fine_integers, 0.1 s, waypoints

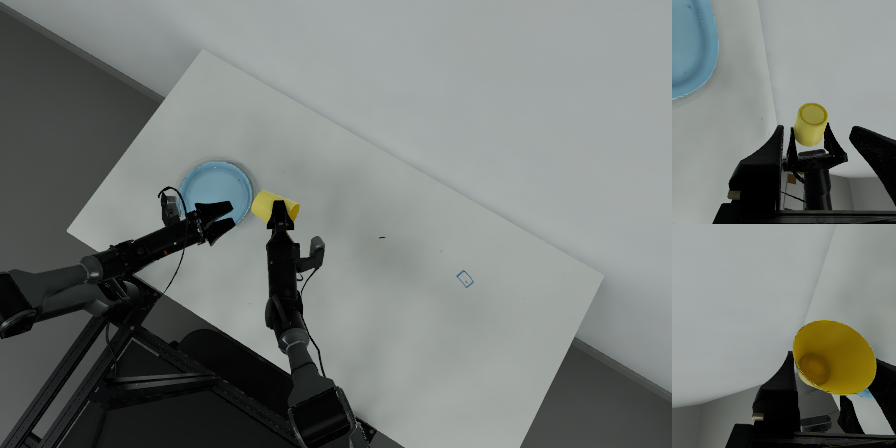R 331 58 198, 77 58 -28, -30 -7 -95, 71. L 274 157 193, 84 -52 -16, 17 -3 98, 85. Camera 129 -204 1347, 21 13 -97, 52 -86 0
33061,5811,19842,-16377,9527,-5489,7081,27410,15694,19312,15332,9195,6950,8466

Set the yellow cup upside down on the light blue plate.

33400,6478,19761,-16032,9952,-5287,6002,27952,14887,20004,15015,8694,6698,8572
